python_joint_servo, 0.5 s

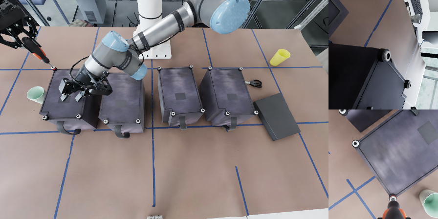R joints 57 -95 140 -108 128 -12, 337 -461 292, -3 1 -100, 81 -59 -3, 34. L joints -23 -170 -35 -163 -89 -117, 517 -335 192, 38 -73 -57, 37 -44 82, 55. Camera 807 9 705, -40 7 -91, 6 100 5
right.servo_j([0.993, -1.664, 2.445, -1.878, 2.227, -0.216])
right.gripper.move(0.034)
left.servo_j([-0.408, -2.962, -0.608, -2.850, -1.561, -2.044])
left.gripper.move(0.055)

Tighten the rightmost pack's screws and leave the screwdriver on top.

right.servo_j([0.979, -1.678, 2.434, -1.846, 2.221, -0.200])
right.gripper.move(0.010)
left.servo_j([-0.407, -2.958, -0.611, -2.843, -1.565, -2.044])
left.gripper.move(0.056)
